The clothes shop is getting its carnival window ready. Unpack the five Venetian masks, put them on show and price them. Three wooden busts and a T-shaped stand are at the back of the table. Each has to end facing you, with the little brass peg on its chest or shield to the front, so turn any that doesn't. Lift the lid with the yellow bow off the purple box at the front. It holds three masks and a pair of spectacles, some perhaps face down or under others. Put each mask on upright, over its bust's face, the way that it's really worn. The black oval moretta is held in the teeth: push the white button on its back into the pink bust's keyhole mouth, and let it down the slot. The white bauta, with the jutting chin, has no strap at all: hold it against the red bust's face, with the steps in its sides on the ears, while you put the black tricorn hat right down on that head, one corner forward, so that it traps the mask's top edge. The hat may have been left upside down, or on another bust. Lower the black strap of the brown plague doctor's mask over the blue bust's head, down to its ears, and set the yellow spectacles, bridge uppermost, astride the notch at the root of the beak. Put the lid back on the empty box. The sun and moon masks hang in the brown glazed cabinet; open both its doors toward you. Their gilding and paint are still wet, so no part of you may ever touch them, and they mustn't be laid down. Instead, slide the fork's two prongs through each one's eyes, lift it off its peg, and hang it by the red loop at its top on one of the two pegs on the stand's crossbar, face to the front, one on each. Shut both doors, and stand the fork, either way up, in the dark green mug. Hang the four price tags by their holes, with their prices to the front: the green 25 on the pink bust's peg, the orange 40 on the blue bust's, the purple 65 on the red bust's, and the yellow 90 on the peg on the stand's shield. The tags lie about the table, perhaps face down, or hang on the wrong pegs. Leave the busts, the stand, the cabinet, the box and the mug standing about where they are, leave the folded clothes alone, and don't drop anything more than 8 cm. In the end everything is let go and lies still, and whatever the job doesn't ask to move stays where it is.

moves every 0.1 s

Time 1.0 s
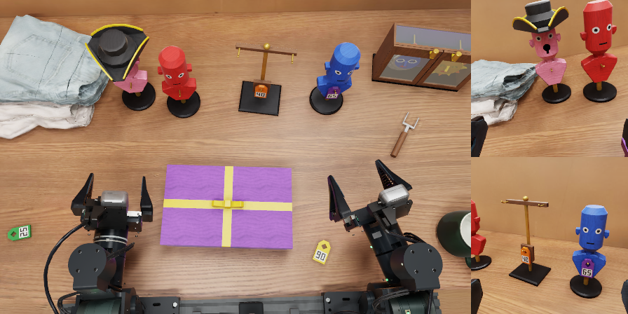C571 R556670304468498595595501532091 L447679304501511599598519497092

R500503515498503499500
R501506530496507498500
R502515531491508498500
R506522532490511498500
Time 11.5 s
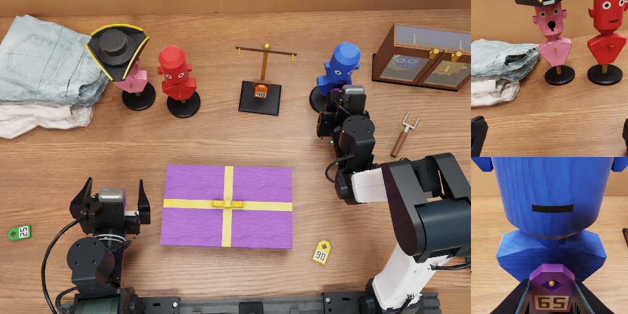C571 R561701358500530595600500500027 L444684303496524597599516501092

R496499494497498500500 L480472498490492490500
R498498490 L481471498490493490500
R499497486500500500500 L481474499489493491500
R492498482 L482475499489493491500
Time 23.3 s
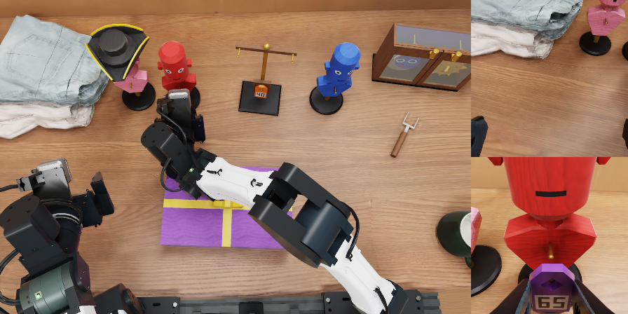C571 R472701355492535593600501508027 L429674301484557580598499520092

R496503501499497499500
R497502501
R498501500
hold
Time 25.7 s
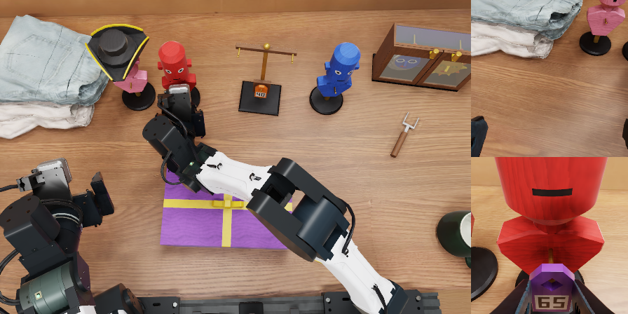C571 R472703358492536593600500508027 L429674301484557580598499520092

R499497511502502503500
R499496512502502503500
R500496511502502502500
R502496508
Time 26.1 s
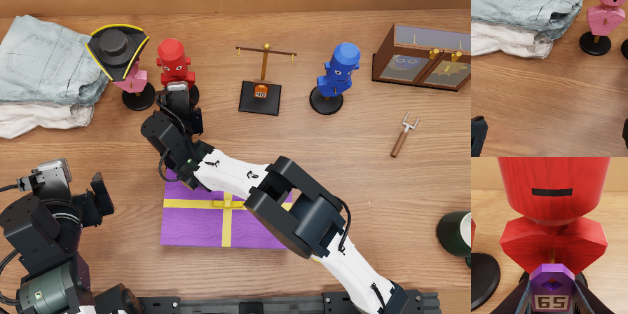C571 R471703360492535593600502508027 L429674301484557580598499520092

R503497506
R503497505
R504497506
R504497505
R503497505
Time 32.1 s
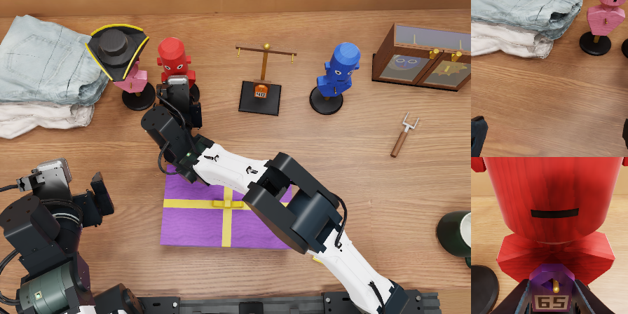C571 R470703364493534594600504506028 L429674301484557580598499520092

hold
hold
R500500500501500500515
R500500500501500500515
R501501500501501500509
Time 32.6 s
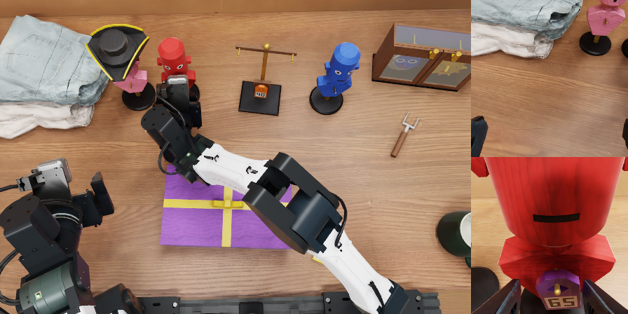C571 R470702364492533594600505506041 L429674301484557580598499520092

R501502499
R501502500
hold
hold
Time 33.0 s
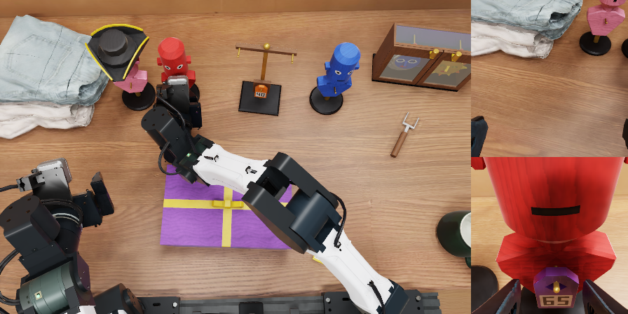C571 R470703364493533594600504506041 L429674301484557580598499520092

hold
hold
hold
hold
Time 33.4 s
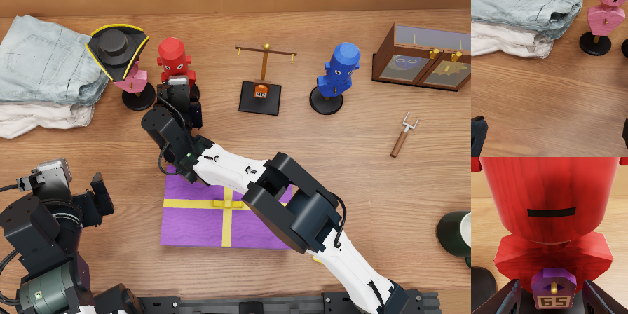C571 R471703364494533594600504505041 L429674301484557580598499520092

hold
R500499499500499500540
R500499499500499500540
R500500499499499499528
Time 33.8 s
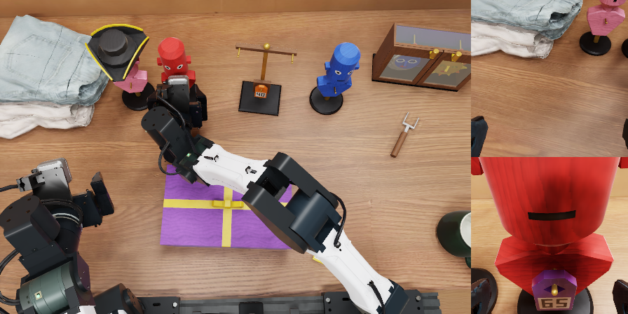C571 R471702364493532594600504505083 L429674301484557580598499520092

R500501499499499499511
R500500499499499499505
hold
hold
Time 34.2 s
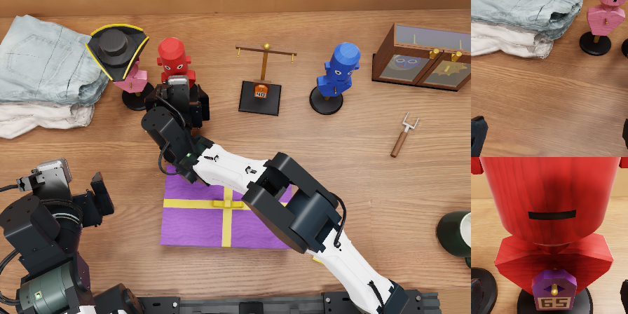C571 R471703364493532594600504505090 L429674301484557580598499520092

hold
R500499502501499500500
R500498505503500500500
R500498507505500500500
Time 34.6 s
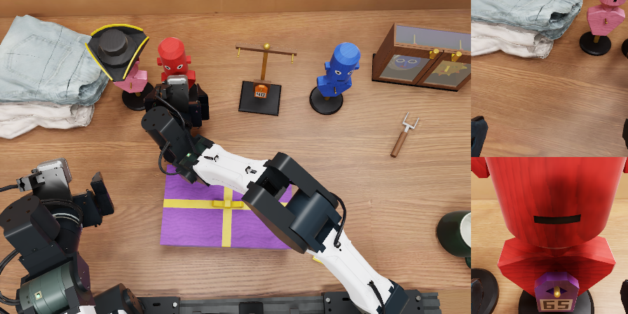C571 R470701364492531595600504507090 L429674301484557580598499520092

R501500509505500499500
R504505510504501497500
R505507511504501497500
R504504511505501498500
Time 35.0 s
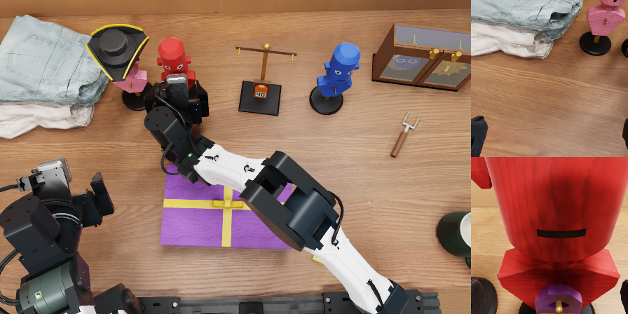C571 R470701367492526596600503508090 L429674301484557580598499520092

R503501511506501498500
R503501511506501498500
R503501512505501497500
R503501510503502498500
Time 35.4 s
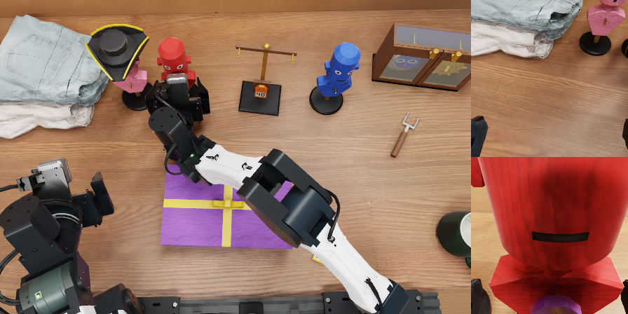C571 R470702369492522597600500508090 L429674301484557580598499520092

R502499508503502499500
R501496506503502501500
R501497505502502501500
R501498505
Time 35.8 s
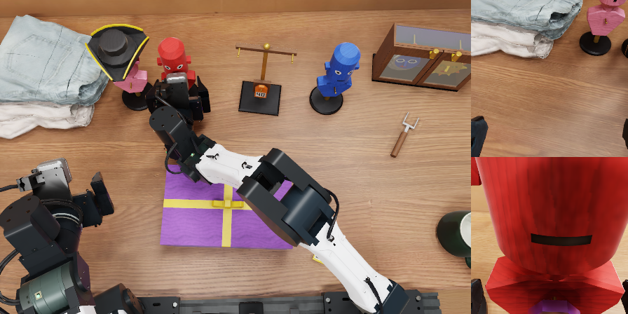C571 R470702369492521597600499509090 L429674301484557580598499520092

R501498505
R502499504
R503500503
R502499502
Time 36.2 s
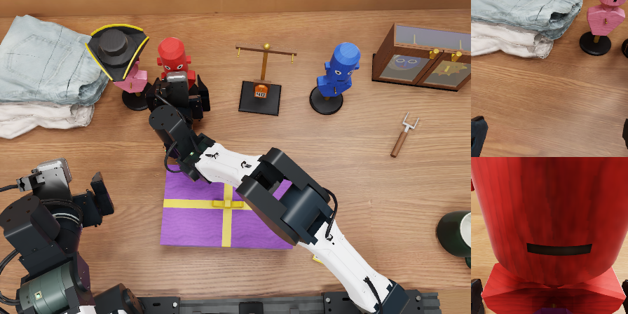C571 R471702370493520598600499507090 L429674301484557580598499520092

R501498501
hold
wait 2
R499500500500499500495
R499500500500499501495
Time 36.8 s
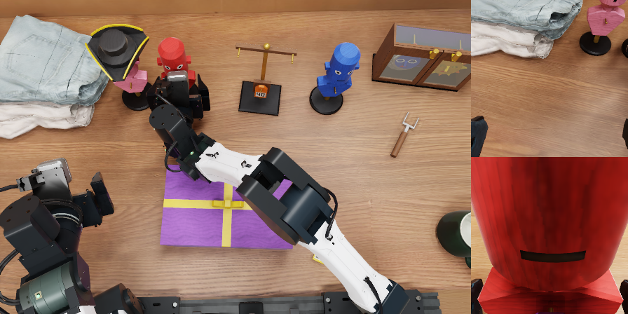C571 R471702370494520598600500507089 L429674301484557580598499520092

R499500500500499500490
R500501500500499500490
R499501500500499500490
R500501500500500500490
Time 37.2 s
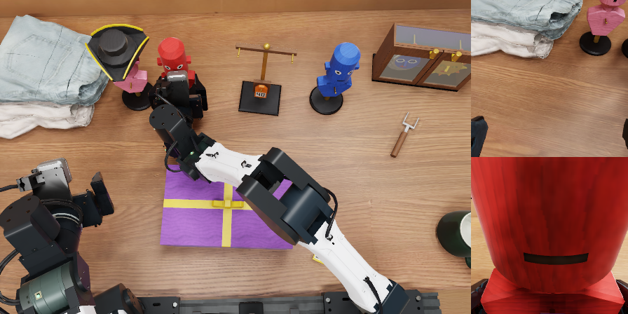C571 R471701370493519598600500507078 L429674301484557580598499520092

R500501500500500500495
R500501500500500500495
R500501500500500500495
R500501500500500500505
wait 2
R502495497
R504490494499500499500
R502490490
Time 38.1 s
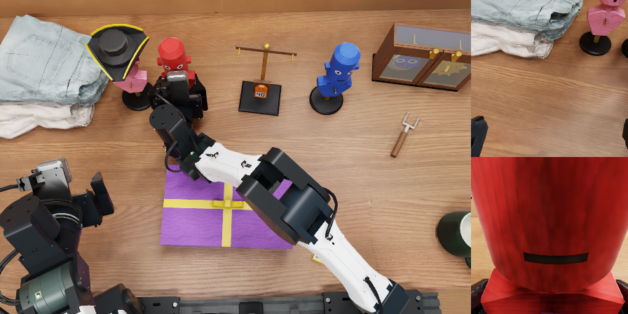C571 R471701370493519598600500507078 L429674301484557580598499520092

R501491486499499500500
R500490484
R500490485500500501500
R498491485
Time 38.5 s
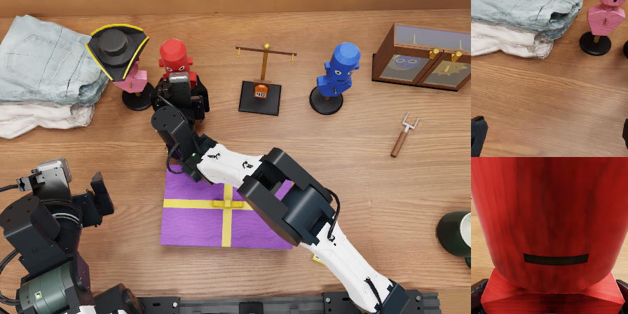C571 R472701369493520598600500507078 L429674301484557580598499520092

R500492484
R502493483
R503494484500501500500
R502494486
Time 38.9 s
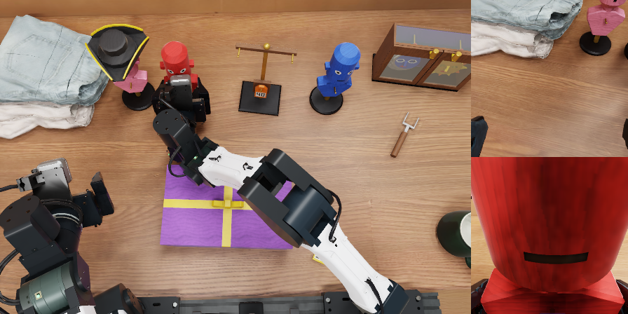C571 R472701368493519598600500507078 L429674301484557580598499520092

R501494487
R500494488
R500494488
R500494488
R500494488
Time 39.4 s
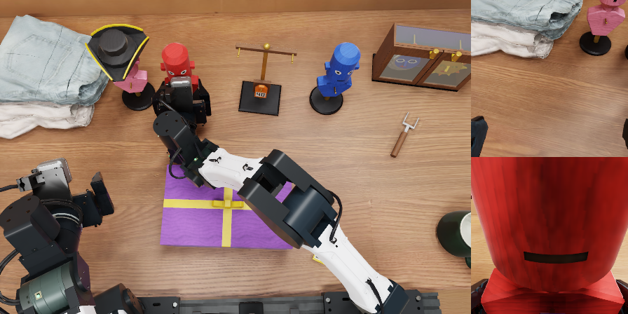C571 R473701367494519598600500506078 L429674301484557580598499520092

R499494491
R498493495
R497494497
R497494499
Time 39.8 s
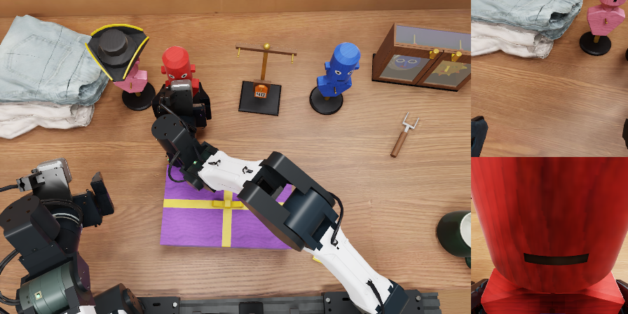C571 R473701365495520598600500505078 L429674301484557580598499520092

R497494499
R497494500
R497494500
R498494500
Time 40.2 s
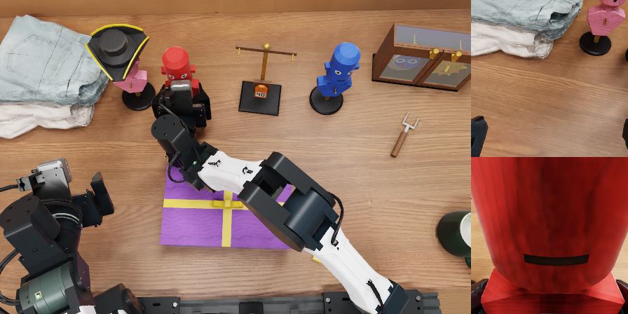C571 R473701365495520598600500505078 L429674301484557580598499520092

R498494501
R498494501
R498494501
R498495501
R498495501
R498495501
R498495501
R499495501
R499495501
R499495501
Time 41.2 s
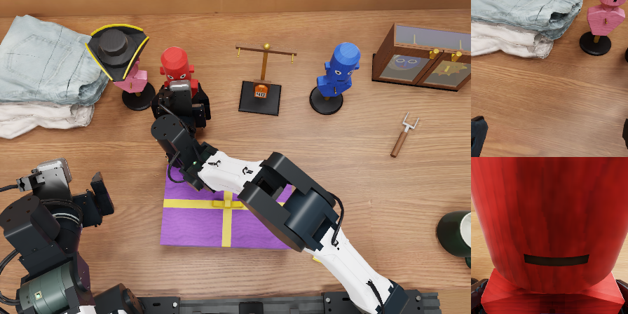C571 R473701365494520598600499506078 L429674301484557580598499520092

R500495501
R500497501
R500499501
R500501501
R500502501
R500502501
R500502501
R500502501
R500502501
R501502502
